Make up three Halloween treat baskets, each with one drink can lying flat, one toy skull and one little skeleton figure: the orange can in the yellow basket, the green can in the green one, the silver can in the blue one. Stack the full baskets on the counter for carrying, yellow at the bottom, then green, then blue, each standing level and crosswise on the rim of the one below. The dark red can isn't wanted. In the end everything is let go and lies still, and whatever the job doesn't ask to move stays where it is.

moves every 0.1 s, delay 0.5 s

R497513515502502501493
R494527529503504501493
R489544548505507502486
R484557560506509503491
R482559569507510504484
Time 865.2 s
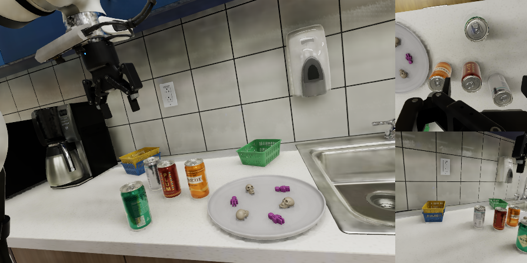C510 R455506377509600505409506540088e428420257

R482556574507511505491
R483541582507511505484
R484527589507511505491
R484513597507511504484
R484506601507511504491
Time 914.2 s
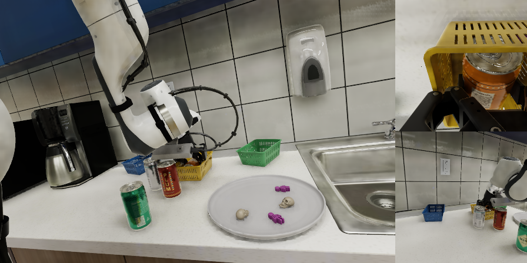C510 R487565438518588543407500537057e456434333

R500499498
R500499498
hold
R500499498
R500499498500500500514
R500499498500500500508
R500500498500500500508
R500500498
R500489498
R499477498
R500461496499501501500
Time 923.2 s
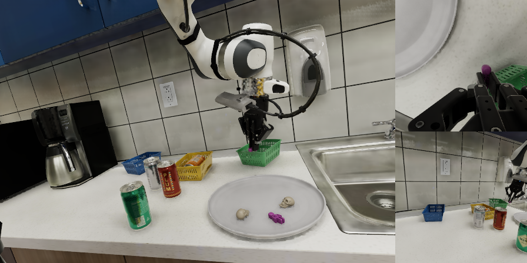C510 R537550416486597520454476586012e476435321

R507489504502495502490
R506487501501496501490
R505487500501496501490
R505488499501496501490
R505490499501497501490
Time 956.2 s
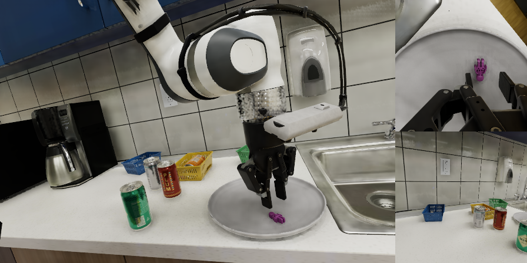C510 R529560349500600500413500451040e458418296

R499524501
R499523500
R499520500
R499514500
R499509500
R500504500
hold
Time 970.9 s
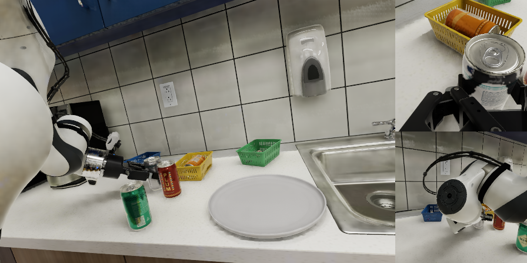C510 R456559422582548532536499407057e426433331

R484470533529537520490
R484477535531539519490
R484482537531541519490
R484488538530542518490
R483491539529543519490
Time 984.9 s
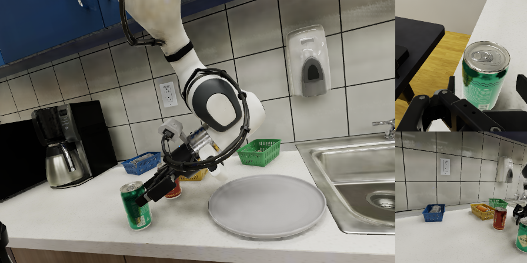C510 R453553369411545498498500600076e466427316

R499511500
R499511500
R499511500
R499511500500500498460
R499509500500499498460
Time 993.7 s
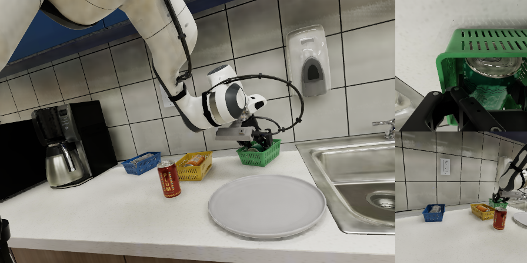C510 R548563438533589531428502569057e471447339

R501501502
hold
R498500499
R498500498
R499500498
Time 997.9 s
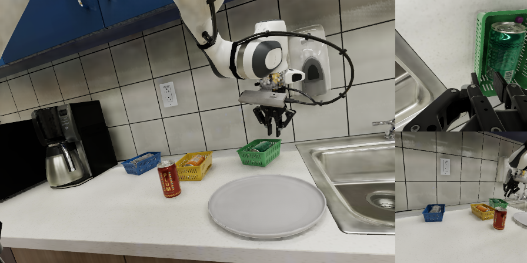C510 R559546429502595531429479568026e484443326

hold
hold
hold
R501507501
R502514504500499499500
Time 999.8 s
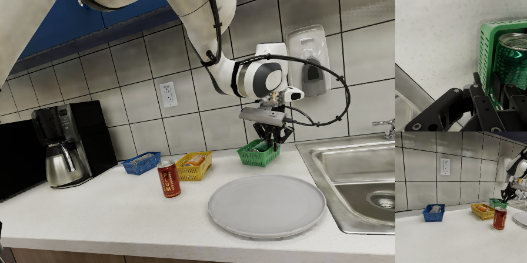C510 R557559430500595530431478569021e487449329

R503504504500498497500
R502502502
hold
R502499498
R502499497
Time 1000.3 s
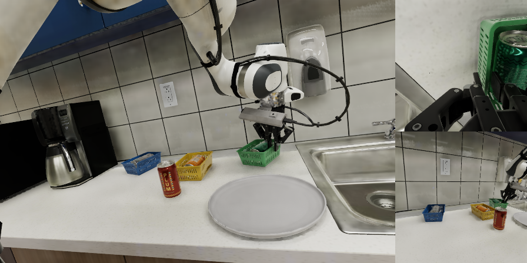C510 R558560432501595531430478568021e487449329

R501499497
R500499498
hold
hold
hold
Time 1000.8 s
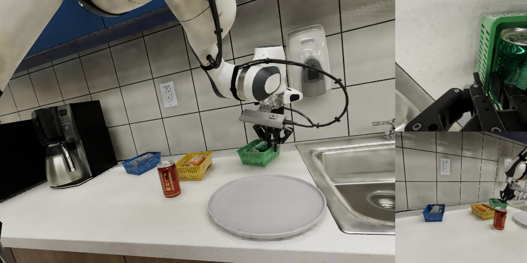C510 R558561433502595531429479567021e487450330

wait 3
R499499499500501501479
R499499499500501501479
R499499499500501501483
R499499499500501501493
R497487499500501501493
R495475499500502501493
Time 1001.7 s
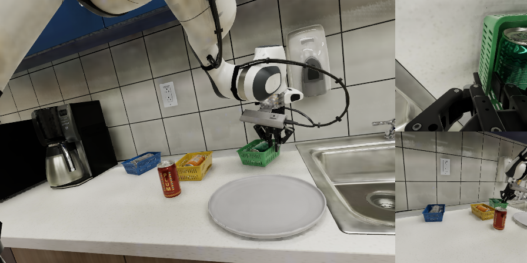C510 R559561433503595531428480567019e487450330

R484462497500508501493
R473453496500513501493
R454453493500520501493
R438457489499525501493
R428466486499530500493
R424472484500532499493
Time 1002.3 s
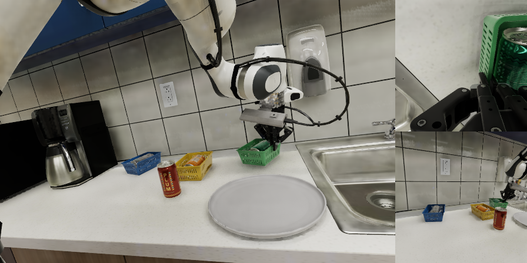C510 R559559433503595531429480567007e486449330

R423481482501533499493
R424487481502533499493
R426491481502534499493
R427493482503534500493
R427492484503533500493
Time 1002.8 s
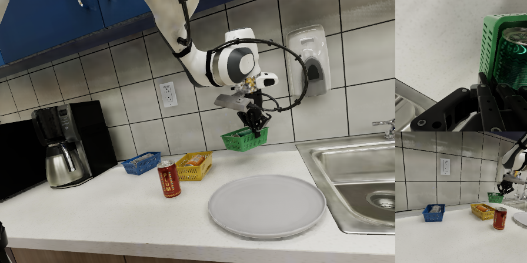C510 R543545434510595528449480584007e472437327

R427491485503533500493
R429490485503533500493
R430489486502532500493
R441491487502528500493
R452493489502523499493
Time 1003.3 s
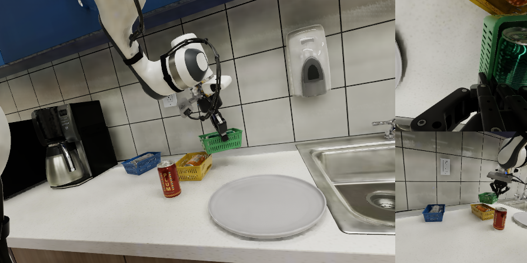C510 R515543430522595520488482598007e455427322

R472496492501516499493
R486499493501510499493
R496498495501506499493
R500497497501503499493
R500496498
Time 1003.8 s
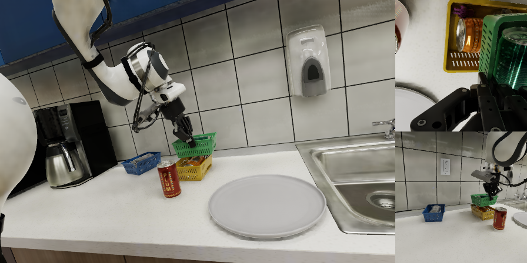C510 R488542427528595512525481595007e446424318

R499495499
R499495499
R499495499
R498495499
R498495499
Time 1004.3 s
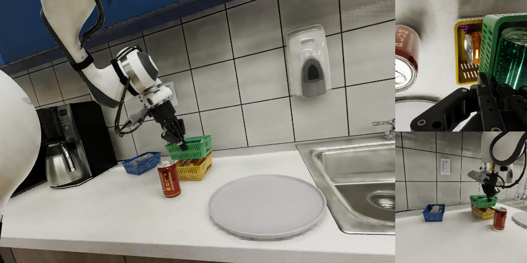C510 R483543425530595509535480591007e444423317

R498497499
R498498499
hold
hold
hold
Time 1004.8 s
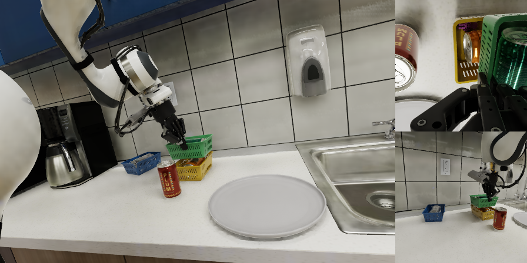C510 R483542425530595510536479591007e444423317

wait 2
R500504500
R500507499
R501510499
R501511500
R501511502
R501511504
R502510506
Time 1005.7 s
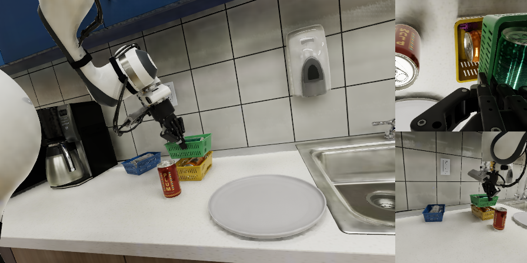C510 R483541424530595510536479591007e444423316

R502509507
R502508508
R502507508
R502507508
R502507508
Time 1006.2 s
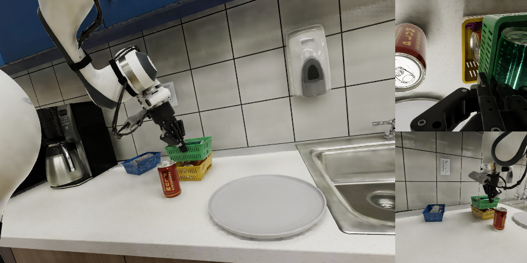C510 R482543422531595508536481591007e444423316

R503506507
R503504505
R504502503
R503499502
R502499502
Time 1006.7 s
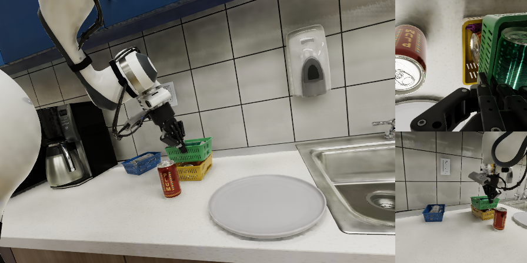C510 R482544423530595509536480591007e444423316

R501499502
hold
hold
hold
hold
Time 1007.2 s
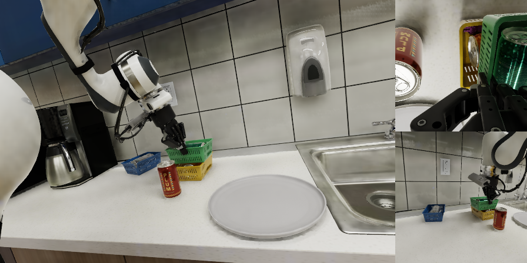C510 R483546424530595510536479591007e444423318

hold
hold
R500500499499500501515
R500500498499500501515
R500500498499500501515
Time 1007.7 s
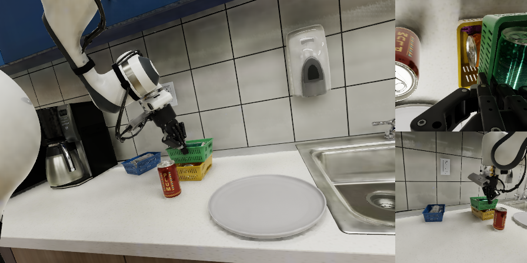C510 R483546424530595510536479591007e444424318

R499502497499500501505
R498495494
R496487492
R493476493499497501509
R489466495500495500509
R479466504500488499508
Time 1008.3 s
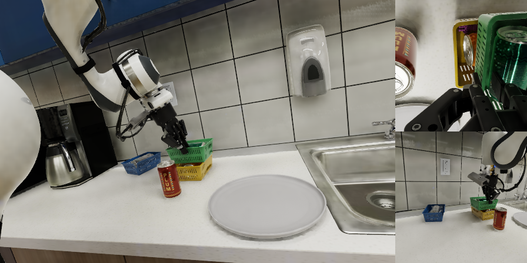C510 R483545425531595511536478591022e444423318

R470469513500481497500
R458480528500471495500
R450491540501464493500
R445499551502459491500
R443504558502456490500
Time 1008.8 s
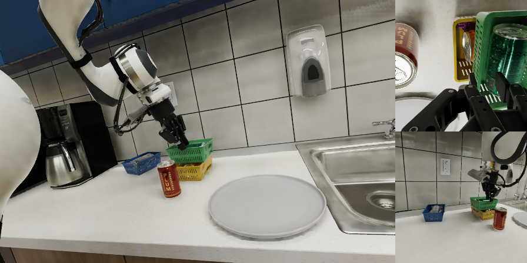C510 R482539425531594511534478592031e444422315

R444511562502455490495
R445515565502455490495
R448522564502456490495
R450528563503457490500
R458532554502463492500
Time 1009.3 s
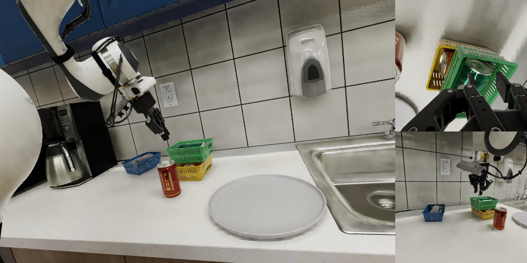C510 R468531435530593523501476597032e442421313

R465534546502469493500
R478528534502478495500
R487521525502486497500
R494512516502492498500
R497506510502495499500
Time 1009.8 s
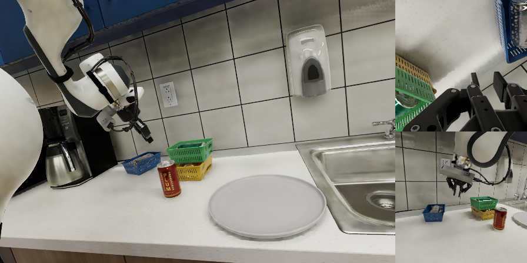C510 R446535456523589540446477581026e439427325

R498502506502496499500
R498501504502496499500
R498502504501497499500
R498503503501497499500
R498503502
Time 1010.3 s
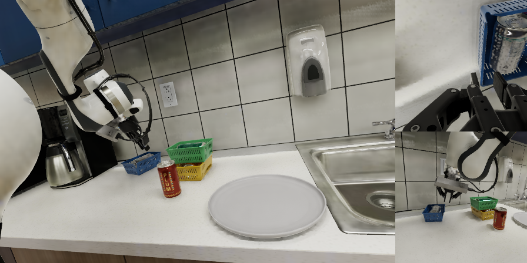C510 R437545467516587546426480565026e438435336

R498503502
R499502501
hold
hold
hold
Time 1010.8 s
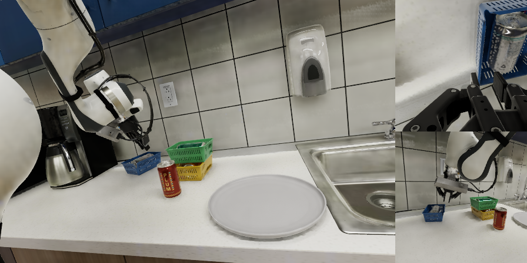C510 R437545468516587547425480563026e438436336

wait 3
R503506505
R505512510500499500500
R506521514
R505527516500498501500
R501530514
R498530512
R495525509501499501495
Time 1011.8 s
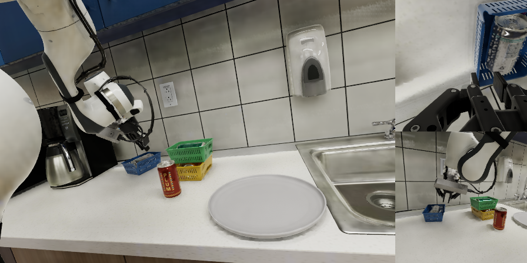C510 R436546469516587548424480562026e438437338

R495520508501500500495
R496513506
R497507505
R497502504
R497500503
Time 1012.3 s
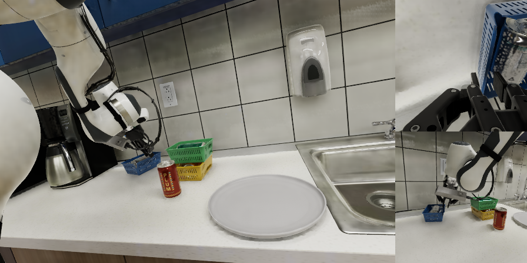C510 R438554472515587547423480560026e439442343

R498499502
R498500501
hold
hold
hold
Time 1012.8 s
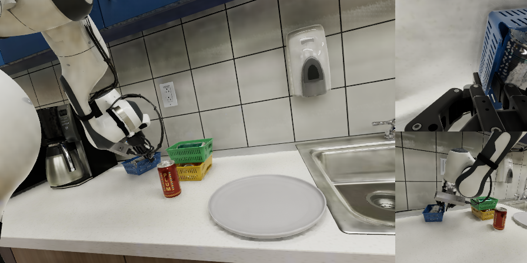C510 R437560474514587548422480559021e438446346

hold
hold
hold
hold
hold
